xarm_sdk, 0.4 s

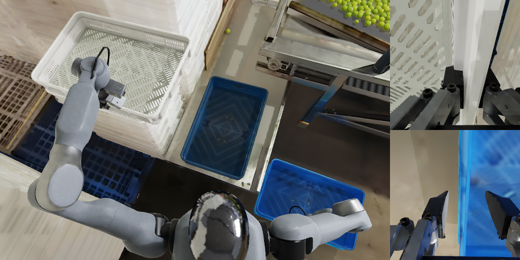R 56 -503 -166, -4 -14 -99, 93 -36 1, 43. L 477 447 625, 9 25 -96, -95 30 -1, 12. Camera 4 0 1534, 38 9 -92, 3 -100 -8
right.set_servo_cartesian([55.7, -502.9, -166.3, 179.4, 8.4, 68.6])
right.set_gripper_position(373)
left.set_servo_cartesian([477.1, 447.3, 625.4, -179.5, 15.2, -107.5])
left.set_gripper_position(102)

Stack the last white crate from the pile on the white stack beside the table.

right.set_gripper_position(377)
left.set_servo_cartesian([532.9, 528.3, 629.1, -179.5, 16.0, -107.5])
left.set_gripper_position(0)
